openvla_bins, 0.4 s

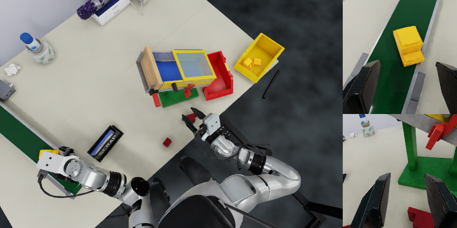R 61 -2 733, -66 -69 29, 74 -57 35, 38. L -382 148 698, -79 -10 60, 31 -92 25, 61. Camera 823, 0 -26 -96

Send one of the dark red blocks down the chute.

126 143 134 130 141 70 194 128 128 128 128 128 128 192
